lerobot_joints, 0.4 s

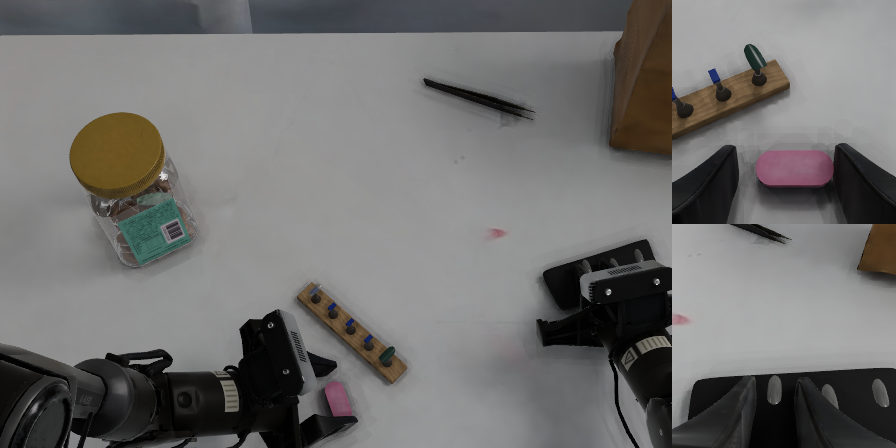R joints 1 123 -31 4 -59 -1, 403 -182 22, 86 22 -46, 25 -97 0, 20. L joints -9 110 -27 62 -41 -15, 261 86 21, 29 -68 -67, -93 -38 -1, 53. Camera -15 21 881, 48 7 -87, 5 -100 -5
{"right_j1.pos": 0.9, "right_j2.pos": 122.5, "right_j3.pos": -31.1, "right_j4.pos": 3.7, "right_j5.pos": -58.9, "right_j6.pos": -1.2, "right_grip.pos": 20, "left_j1.pos": -9.5, "left_j2.pos": 109.8, "left_j3.pos": -27.1, "left_j4.pos": 61.8, "left_j5.pos": -41.0, "left_j6.pos": -14.7, "left_grip.pos": 53}

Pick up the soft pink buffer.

{"right_j1.pos": 0.8, "right_j2.pos": 123.6, "right_j3.pos": -31.0, "right_j4.pos": 3.6, "right_j5.pos": -59.7, "right_j6.pos": -0.7, "right_grip.pos": 19, "left_j1.pos": -9.6, "left_j2.pos": 110.5, "left_j3.pos": -26.3, "left_j4.pos": 60.8, "left_j5.pos": -41.3, "left_j6.pos": -14.0, "left_grip.pos": 54}
